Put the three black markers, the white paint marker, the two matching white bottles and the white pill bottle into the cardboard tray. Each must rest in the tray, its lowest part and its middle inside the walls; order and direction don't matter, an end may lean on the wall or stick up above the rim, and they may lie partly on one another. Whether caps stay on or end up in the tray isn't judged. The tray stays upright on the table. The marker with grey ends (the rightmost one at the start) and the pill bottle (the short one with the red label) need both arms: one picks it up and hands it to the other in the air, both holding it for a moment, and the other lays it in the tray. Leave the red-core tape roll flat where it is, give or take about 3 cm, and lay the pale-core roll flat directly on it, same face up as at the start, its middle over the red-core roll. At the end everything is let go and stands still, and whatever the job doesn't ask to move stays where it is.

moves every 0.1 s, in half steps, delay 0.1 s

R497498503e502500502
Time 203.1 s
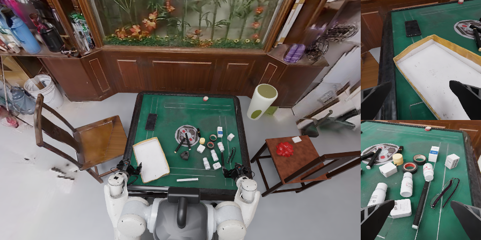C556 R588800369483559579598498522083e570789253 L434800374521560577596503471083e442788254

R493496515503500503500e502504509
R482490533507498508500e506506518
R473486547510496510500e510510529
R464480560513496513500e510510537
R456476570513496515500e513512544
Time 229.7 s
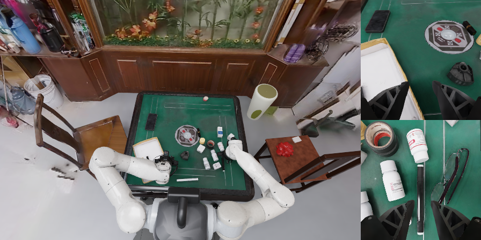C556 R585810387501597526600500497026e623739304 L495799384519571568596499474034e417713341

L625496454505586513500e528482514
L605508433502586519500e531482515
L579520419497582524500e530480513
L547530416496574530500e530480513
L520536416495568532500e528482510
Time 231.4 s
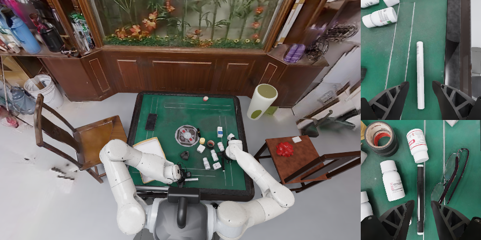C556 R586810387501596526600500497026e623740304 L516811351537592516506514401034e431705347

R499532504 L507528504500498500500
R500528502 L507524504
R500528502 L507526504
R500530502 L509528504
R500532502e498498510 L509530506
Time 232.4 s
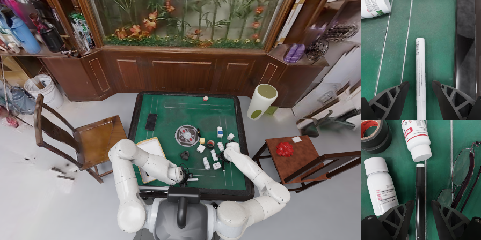C556 R586824390501596526600500497026e621743307 L520825353537592516506514401034e438714351

R500528500 L507524506
R500528502 L509526506
R500524500 L505522503
R498512500500500500473e498492508 L502510500498498500466
R500500500 L500500500500500500500
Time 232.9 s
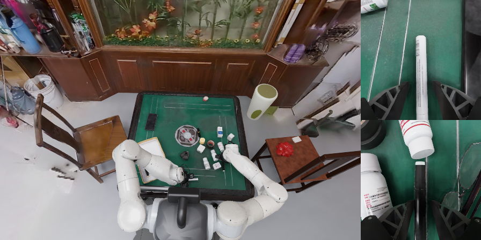C556 R585830390501597526600500497015e620744308 L521829354537592516507515401021e440717353

R500500500500500500512 L500500500500500500514
R498502500500500500512 L500498498500500500520
R498504500500500500510 L500500500500500500516
L500500500
hold
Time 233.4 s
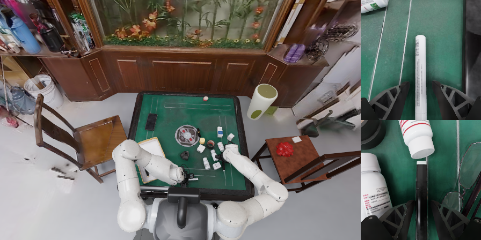C556 R586829390501596526600500497026e620743309 L521829354537592516507515401033e440717352

hold
L500502500484500499489
L500504500466502499489
R500500500500500500474 L498500508478500499472
R500500500500500500474 L499498514498498500477
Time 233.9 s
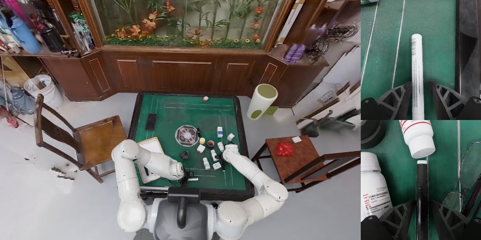C556 R585830390501597526600500497015e620743309 L521830354537593502506500400014e439716352

R500500500500500500485 L502498500500500498487
R500500500500500500485 L502498500500500500487
R500500500500500500485 L502500498500500500487
R500466500 L502466498
R500434500 L502432500
R498410508 L503414503
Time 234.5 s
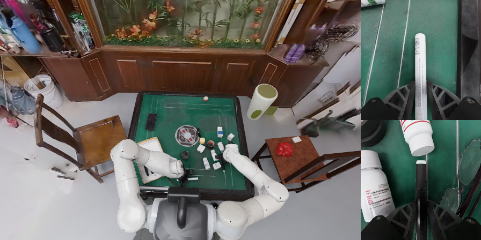C556 R586824389501597525600500496015e621742308 L521823354537593502506500400014e438713351

R498408508 L500416498
R498442508 L500448498
R501476506 L502482498
R500496500e502490500
hold
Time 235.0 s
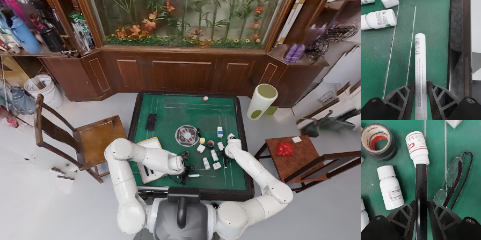C556 R585813390501597526600500497015e623738307 L521812354537593503506500400014e435705348

R500496500
hold
hold
hold
hold
L497500514500498498490e494502499
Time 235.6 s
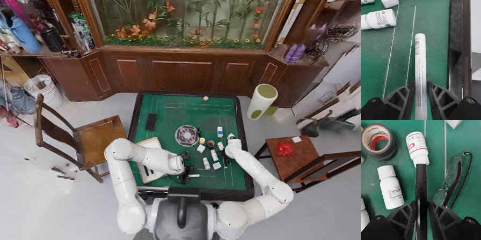C556 R585813390501597526600500497015e623737307 L521812354537593502506500400014e433705348

L486498552503492495490e481504494
L468496608506484491490e462508487
L436496650508480490490e449512481
L398496676510476492490e438516474
L354500681511474496490e434518467
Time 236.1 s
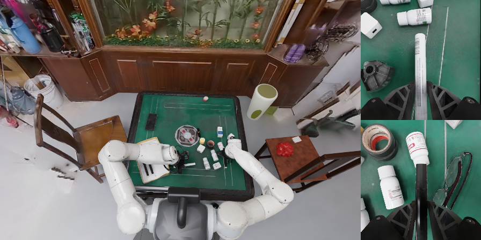C556 R585813390501597526600500497015e623737307 L509811381543590511518504402014e425707344

L316504666510476500490e434520463
L286510635507476508490e437520460
L278512599504478511490e444520459
L294514563501482513490e453518463
L331514532499486512490e466514470
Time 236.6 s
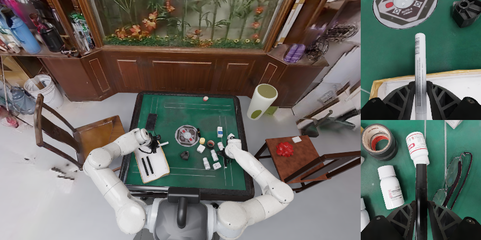C556 R585813390501597526600500497015e623737307 L459812411535591523534510407014e411711336

L395510514498492508490e480508481
L456504505e492504492
L489502502
L498502500
L496504499
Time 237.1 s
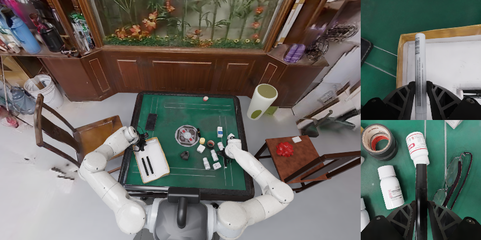C556 R585813390501597526600500497015e623736307 L446813413531592523537511408014e407713332

L496504499
L496502499
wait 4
R493498505500496500490e497500505
R474496517505488497490e492500517
R448490532510478490490e484498533
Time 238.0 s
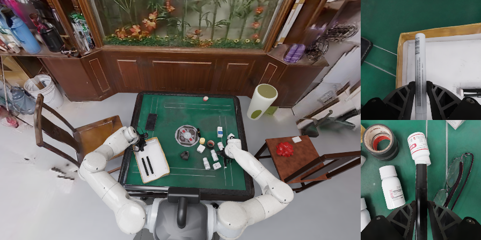C556 R582812392501596528600498502015e621736312 L446813413531592523537511408014e407713332

R419482542518466485490e475494550
R396470553522454482490e468486563
R377460555526446477490e458476571
R363448554531440470490e448466579
R352438547536434467490e440452577
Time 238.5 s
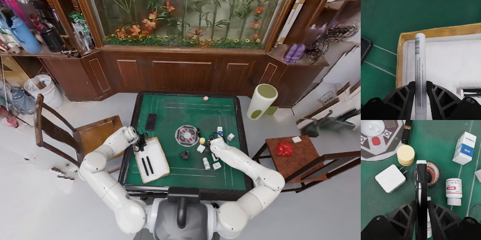C556 R557804405503588548590476537015e612731324 L446813413531592523537511408014e407713332

R352432539541430464490e433438573
R357430528542428458490e428428566
R364432513541428454490e422420557
R377436500542430450490e419414544
R397446492540434449490e420410529
